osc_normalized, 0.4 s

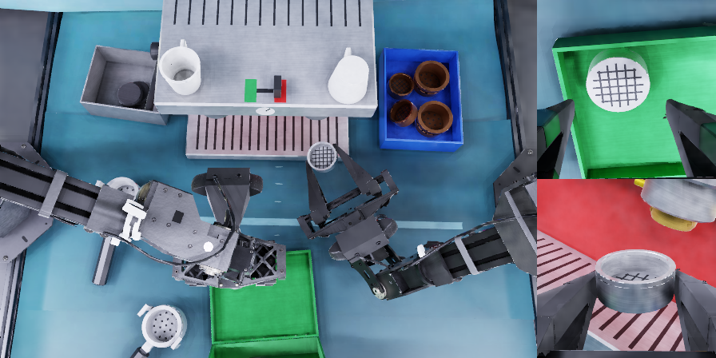R 56 -75 101, 87 48 10, 44 -85 29, 43. L -109 60 63, -1 -1 -100, 2 -100 1, 54. Camera -173 -2 801, 27 1 -96, 2 -100 -1

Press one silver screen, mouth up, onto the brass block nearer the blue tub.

[0.315, 0.071, -0.017, 0.362, 0.150, 0.024, 1.00, 0.001, 0.002, 0.007, 0.000, 0.000, 0.000, -0.65]
